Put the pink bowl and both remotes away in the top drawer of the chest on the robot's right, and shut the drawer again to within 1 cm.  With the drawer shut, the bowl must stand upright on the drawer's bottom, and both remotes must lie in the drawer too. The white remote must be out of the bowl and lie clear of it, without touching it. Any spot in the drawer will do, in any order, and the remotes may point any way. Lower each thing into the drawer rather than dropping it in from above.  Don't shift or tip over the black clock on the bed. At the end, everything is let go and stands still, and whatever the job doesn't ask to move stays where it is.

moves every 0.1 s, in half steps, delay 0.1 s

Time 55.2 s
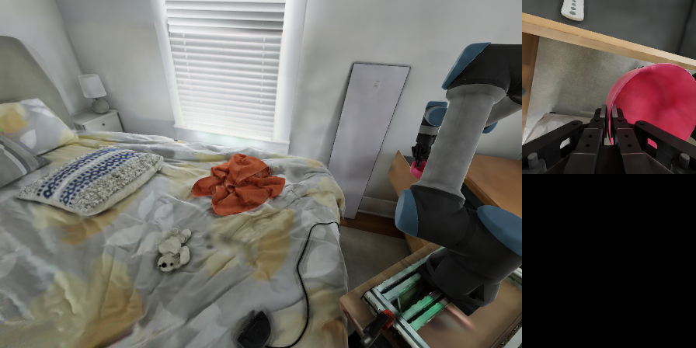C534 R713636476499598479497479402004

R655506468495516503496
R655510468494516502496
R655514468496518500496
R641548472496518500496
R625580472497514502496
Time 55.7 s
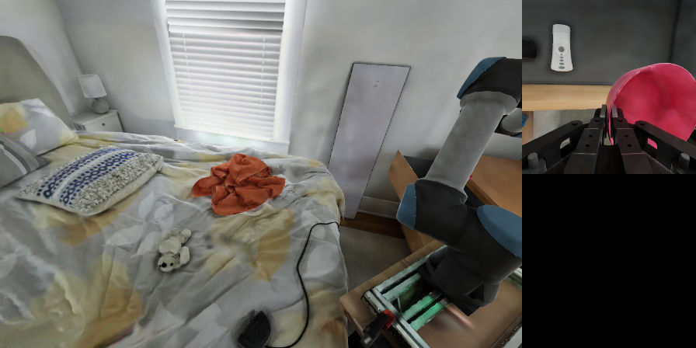C534 R748638469495597476484476404004

R581626482497508502496
R547646489
R514662496
R505662497
R498662497
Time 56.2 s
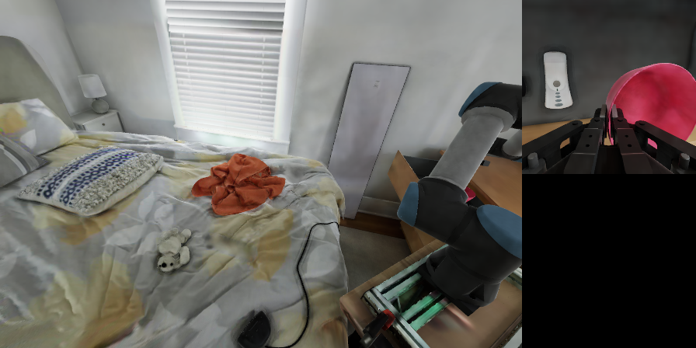C534 R760670467493597476481475405004

R498662497
R501642497
R501622497
R499584498
R499560498
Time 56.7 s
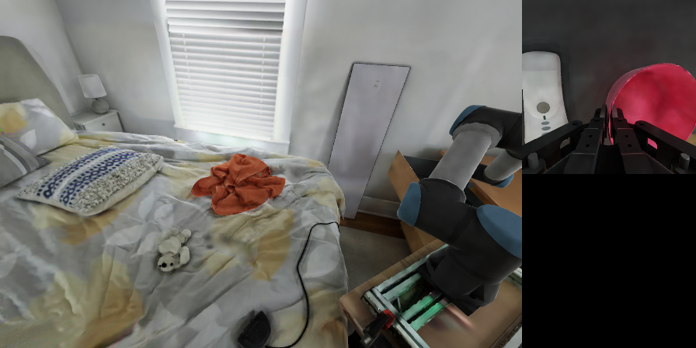C534 R759697467493597475481474405004

R499536498
R499532498
R499520498
R499512498
R499506498500500500526
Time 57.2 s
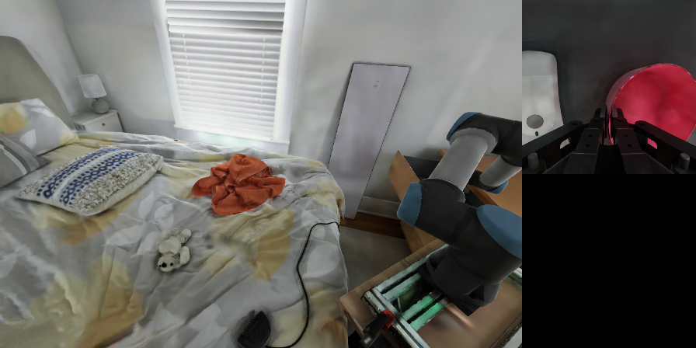C534 R759704467493597475481474405004

R499504498500500500526
R499504498500500500526
R498504497498500501515
R498504497
R499504498
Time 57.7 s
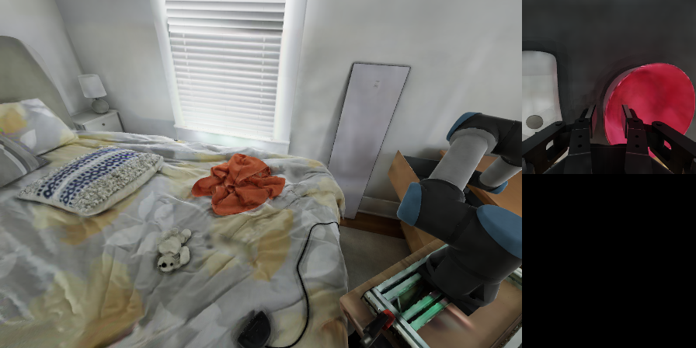C534 R759705467493597475481474405029

hold
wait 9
R502486503
R502474506
R504436514
R506408520
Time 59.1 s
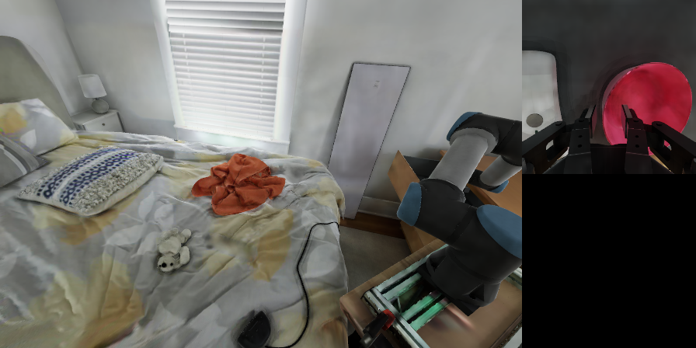C534 R759703467492596475481473405029

R506366517
R504348514
R501332509
R498334508
R460366519505498482500
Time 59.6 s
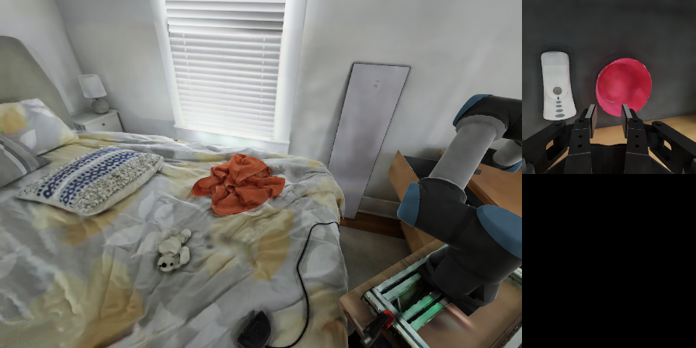C534 R760669469492596474481473406029

R426400533509496466500
R384450548513494449500
R370472557516492443500
R361494558516492440500
R367496556516492440500
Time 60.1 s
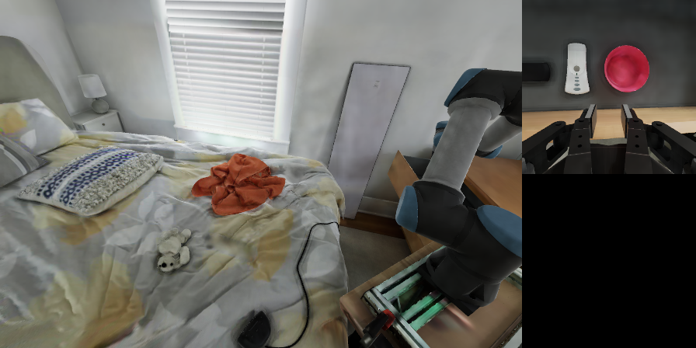C534 R739658478524595482478487403029

R405526541512496456500
R440552529508498471500
R483582511502500489500
R501590502
R511572498
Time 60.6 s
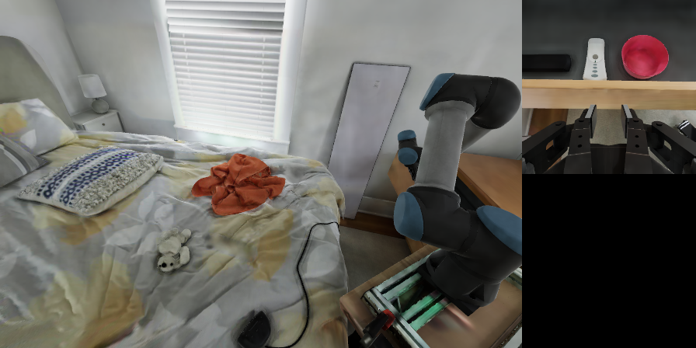C534 R723668485549586489479500402029

R508550497
R504520500
R503508501
hold
hold
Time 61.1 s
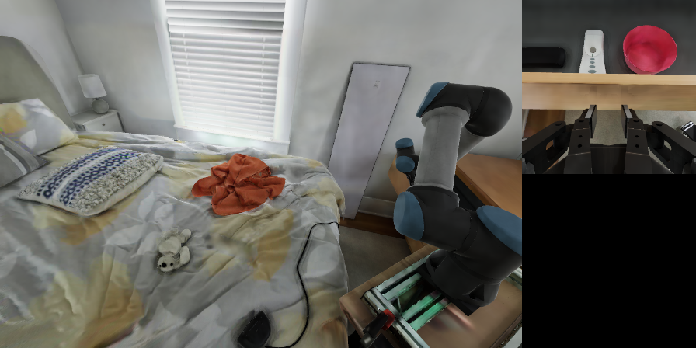C534 R725677485549586489479500402029

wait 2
R504500500
R509500499
R515500498
R518500495
R520500494
R521502496
R523502495
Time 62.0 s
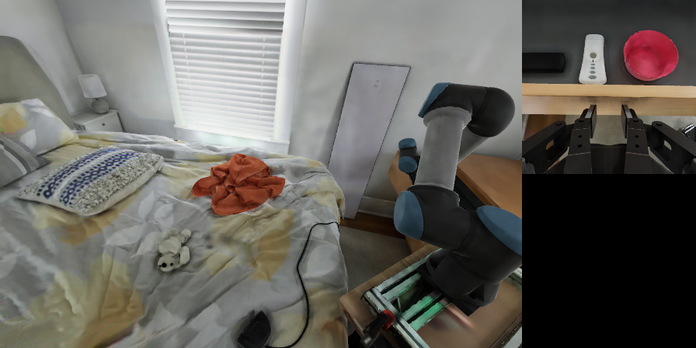C534 R729677484549586489479500402029

R527504494
R535502492
R544504491
R558504487
R567504486
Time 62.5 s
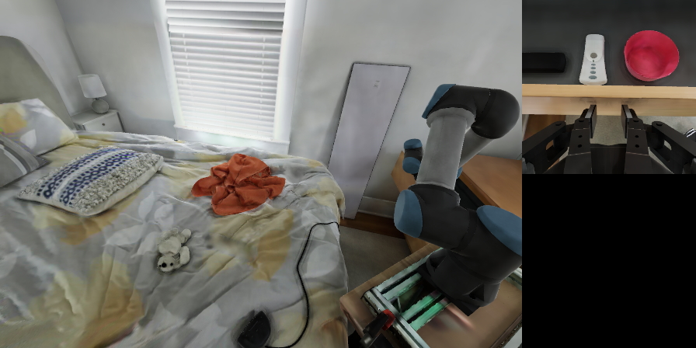C534 R736677483549587490480500402029

R579504483
R585504481
R594506480
R594506480
R596506479
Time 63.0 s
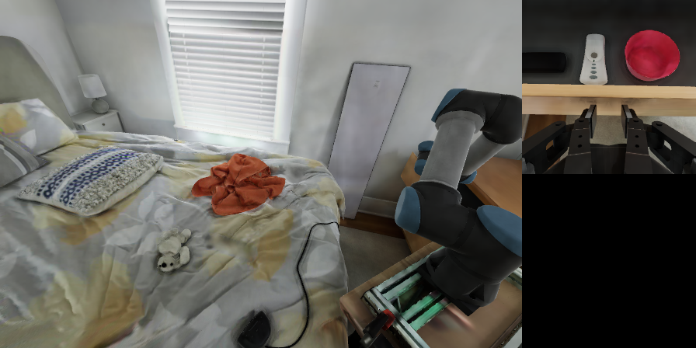C534 R754678479549587490480500402029

R595504477
R594504480
R594506480
R585506481
R580506480
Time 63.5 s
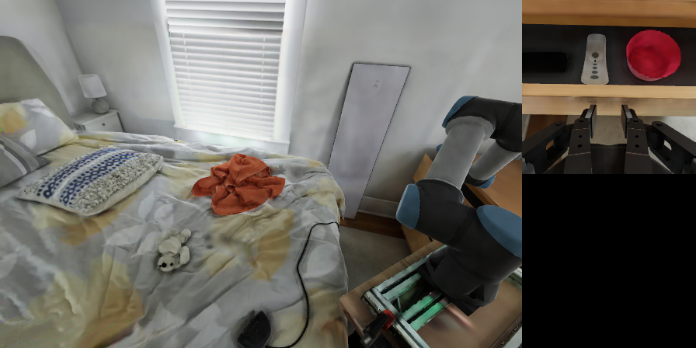C534 R777678474549586490479500402030

R566504484
R558506487
R543504489
R534504490
R523504492
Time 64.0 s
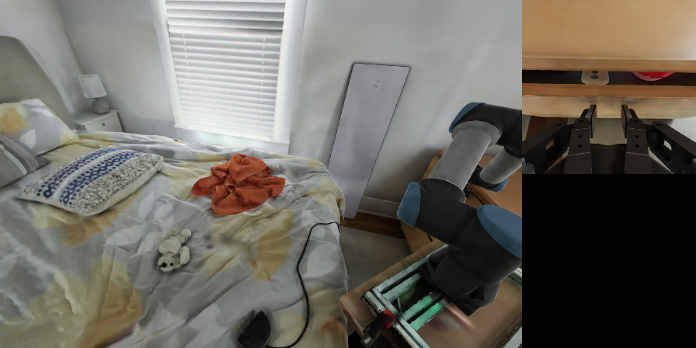C534 R789679472549586490479500402030

R520504494
R514504496
R513504494
R507504496
R503504498
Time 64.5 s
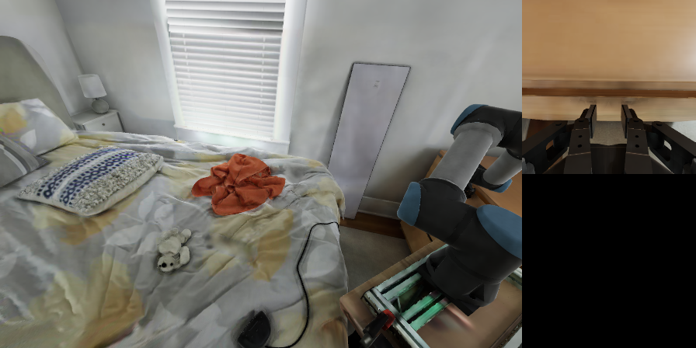C534 R792679471549586490479500402030

R501504497
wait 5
R487496501
R474490504
R445464511498498494518
R428440517499498487518
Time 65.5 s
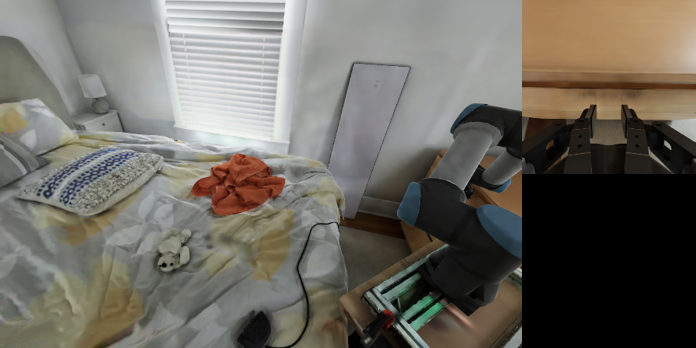C534 R788678471549586489479499402030

R416420521498498478540
R419414521498500475533
R438430518496500479537
R459448514499500487527
R482474509500500493515
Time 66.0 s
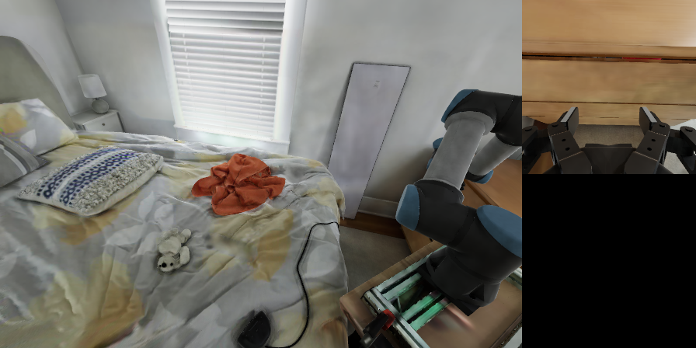C534 R773664475562578487480499402081

R492482505
R498490504
R498492504
R498492504
R498492504
R499494503
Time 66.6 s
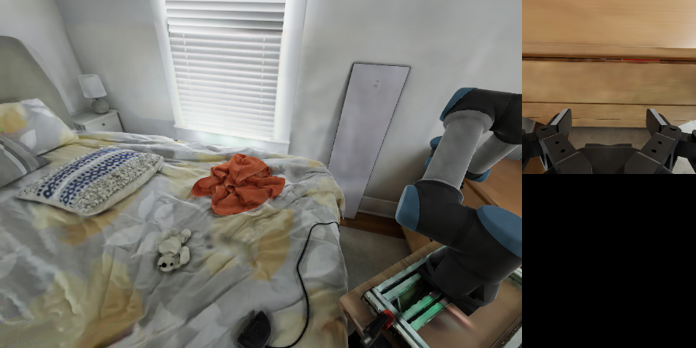C534 R772663475563577487480500402085

R499496503
hold
hold
hold
hold
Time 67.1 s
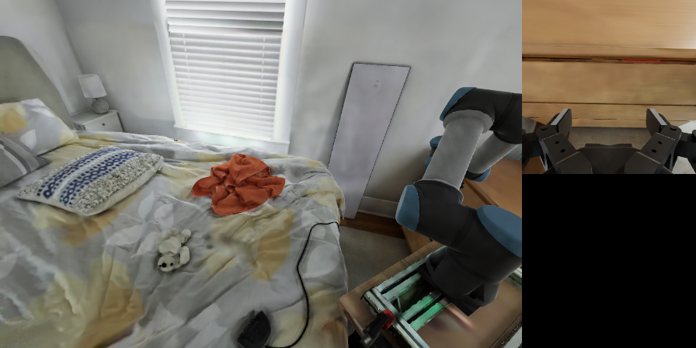C534 R772662475563577487480500402085

hold
hold
hold
hold
hold
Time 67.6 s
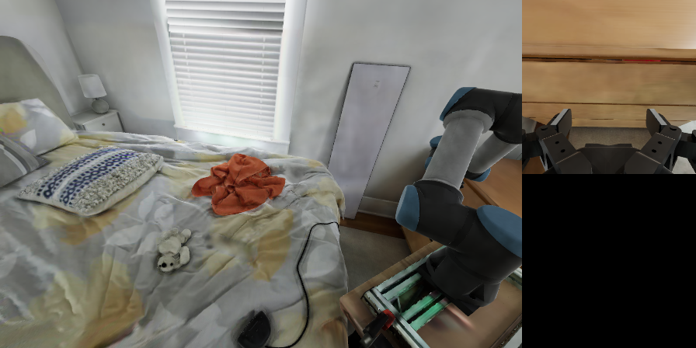C534 R772662475563577487480500402085

hold
hold
hold
hold
hold
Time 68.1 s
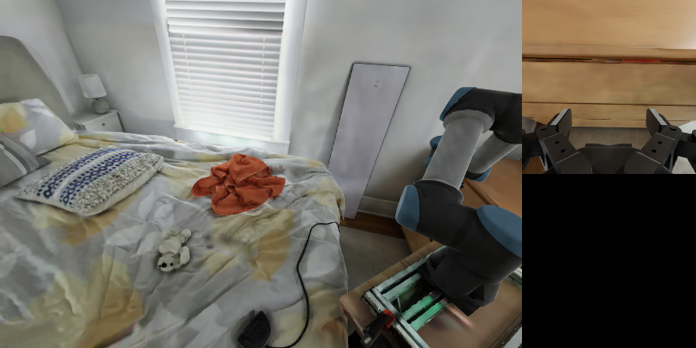C534 R772662475563577487480500402085

done
